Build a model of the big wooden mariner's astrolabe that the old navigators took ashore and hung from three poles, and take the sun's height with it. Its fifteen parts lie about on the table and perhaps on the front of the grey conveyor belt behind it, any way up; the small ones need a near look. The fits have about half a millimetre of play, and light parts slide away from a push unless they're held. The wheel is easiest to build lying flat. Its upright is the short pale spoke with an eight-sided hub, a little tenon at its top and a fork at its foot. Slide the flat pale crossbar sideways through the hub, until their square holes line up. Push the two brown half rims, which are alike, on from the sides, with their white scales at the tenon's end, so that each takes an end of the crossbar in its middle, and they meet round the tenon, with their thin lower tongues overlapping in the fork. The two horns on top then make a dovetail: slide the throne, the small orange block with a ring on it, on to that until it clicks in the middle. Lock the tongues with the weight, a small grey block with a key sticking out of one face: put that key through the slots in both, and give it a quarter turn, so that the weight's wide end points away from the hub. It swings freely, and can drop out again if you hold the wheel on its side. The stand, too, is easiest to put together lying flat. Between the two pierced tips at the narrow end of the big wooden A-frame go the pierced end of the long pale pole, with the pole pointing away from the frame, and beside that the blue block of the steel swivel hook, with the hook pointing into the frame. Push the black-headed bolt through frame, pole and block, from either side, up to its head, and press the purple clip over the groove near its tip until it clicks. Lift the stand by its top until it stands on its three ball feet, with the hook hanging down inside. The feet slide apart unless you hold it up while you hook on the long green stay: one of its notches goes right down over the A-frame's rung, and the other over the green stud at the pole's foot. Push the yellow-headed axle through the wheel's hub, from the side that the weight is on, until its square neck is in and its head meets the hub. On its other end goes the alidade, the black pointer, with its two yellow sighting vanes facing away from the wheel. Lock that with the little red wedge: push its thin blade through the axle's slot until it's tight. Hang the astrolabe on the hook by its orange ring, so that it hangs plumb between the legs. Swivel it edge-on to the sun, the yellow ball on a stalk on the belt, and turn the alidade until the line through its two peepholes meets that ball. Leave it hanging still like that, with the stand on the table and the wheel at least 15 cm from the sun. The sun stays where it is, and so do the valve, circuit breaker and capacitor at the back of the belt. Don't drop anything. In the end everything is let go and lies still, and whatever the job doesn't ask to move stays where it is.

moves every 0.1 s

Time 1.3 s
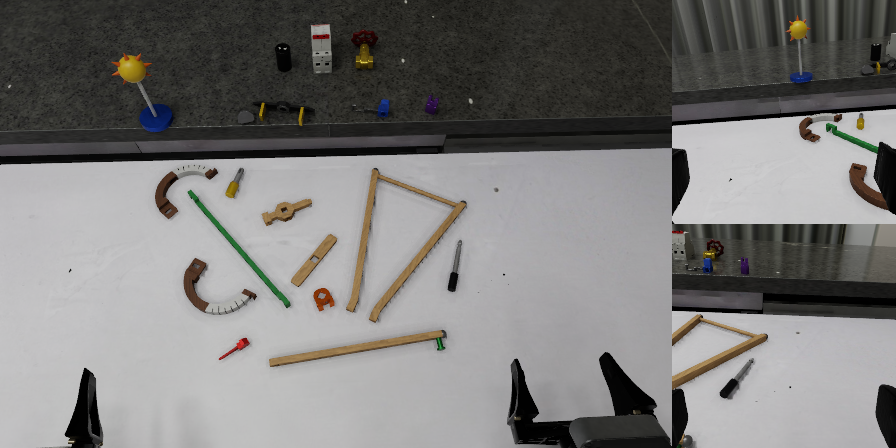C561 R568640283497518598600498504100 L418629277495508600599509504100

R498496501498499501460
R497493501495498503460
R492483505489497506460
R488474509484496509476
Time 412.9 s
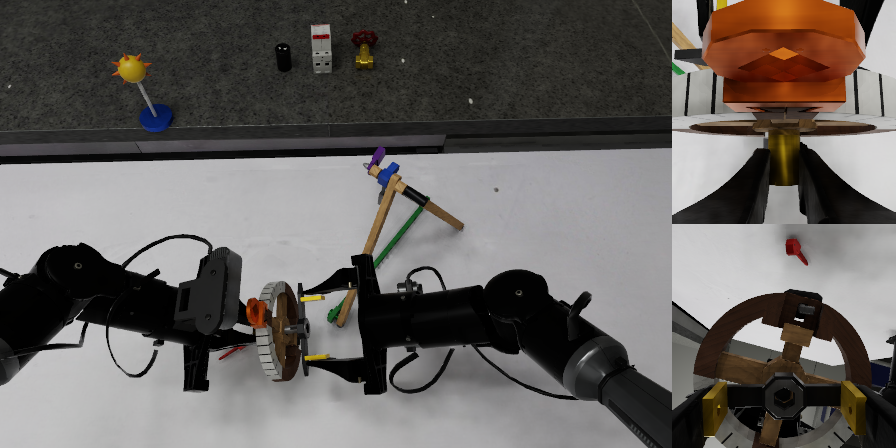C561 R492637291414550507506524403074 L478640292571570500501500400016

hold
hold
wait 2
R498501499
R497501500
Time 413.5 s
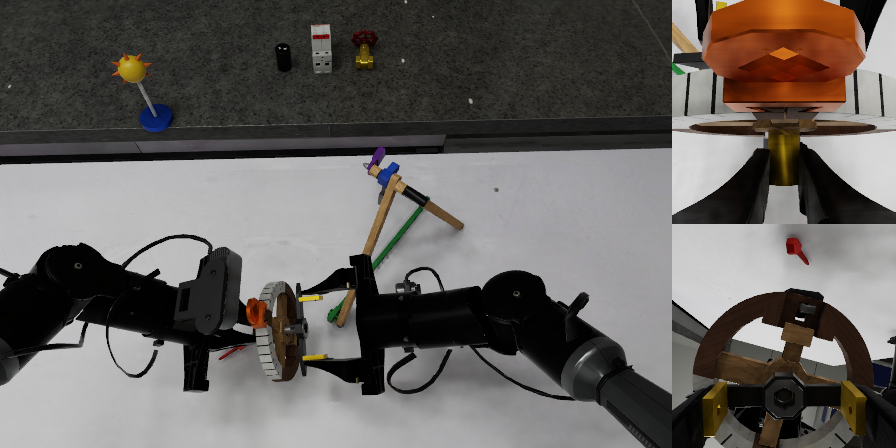C561 R491637291414550507506524403074 L478640292571570500501500400016

R496501500
R495502500
R494502500
R493502501
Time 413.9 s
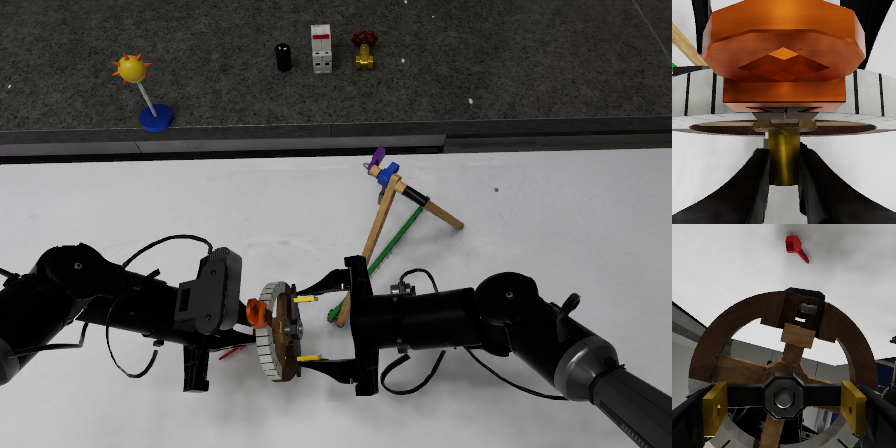C561 R490638291414550507505523403074 L478640292571570500501500400016

R494501501
R494501501
R495501500502500499490
R495501500
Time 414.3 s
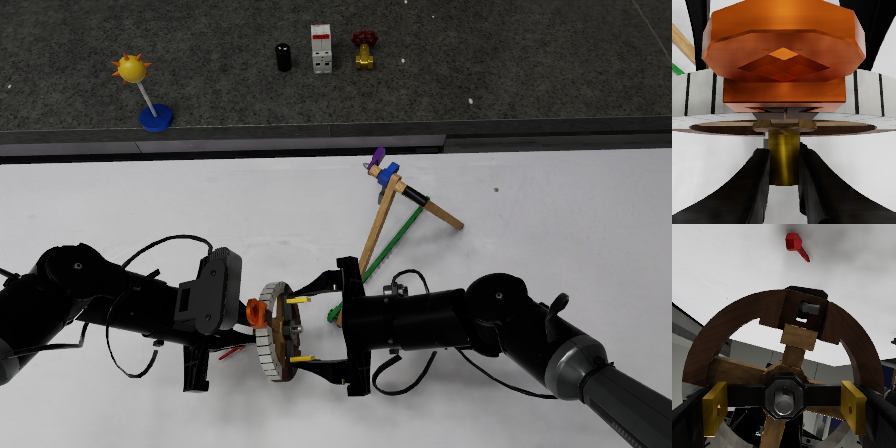C561 R488638291414550508505524403074 L478640292571570500501500400016

R497501501
hold
hold
hold
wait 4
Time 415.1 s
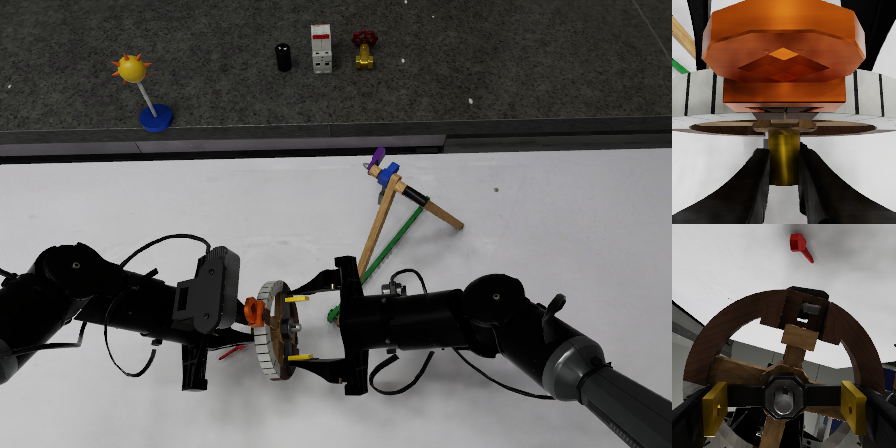C561 R487639291414550509505525403074 L477640293571571501501500400016

R500500499500499500521
R500500499500499500521
R500500499500499500517
hold
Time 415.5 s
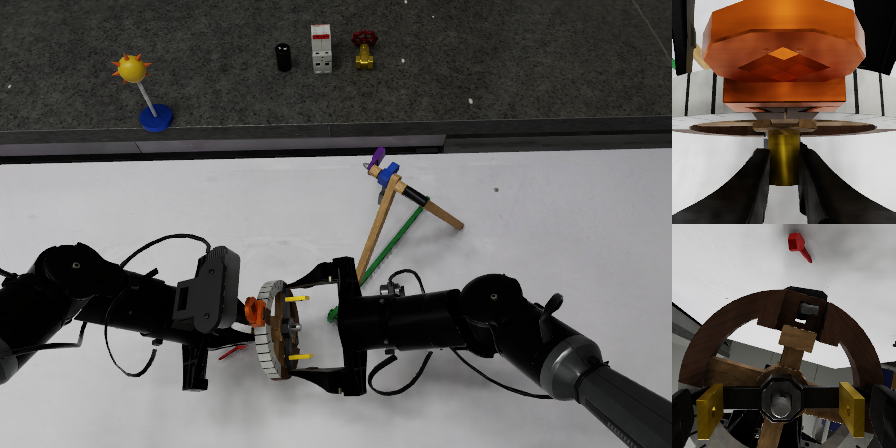C561 R487639291414550508506525403093 L477640293571570501502500400016

hold
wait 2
R506496499
R512494499
R520490499500501500500
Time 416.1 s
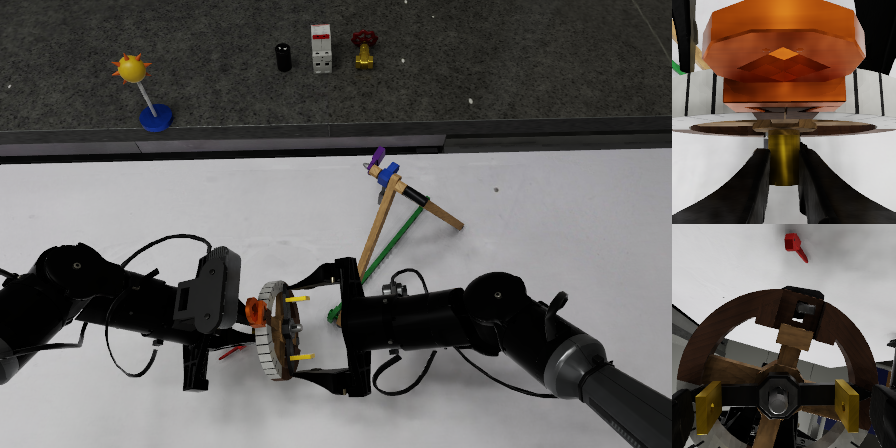C561 R488638291414550507507525404093 L478640292571570501501500400016

R526486499
R528485496501500500500
R529486493503496499500
R515494491508491497500 L493500506500497500490
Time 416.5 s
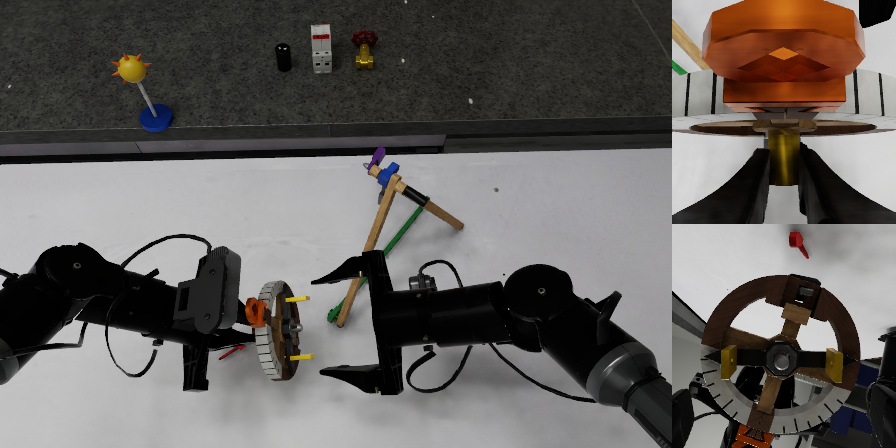C561 R496633289414550505511529405093 L478640293571570501501500400016

R501499491512488496500 L488500511500495500490
R493501494514488497500 L477500518500491500490
R491502496514489498500 L468500524500487500490
R491504497512490498500 L466500525500486500490
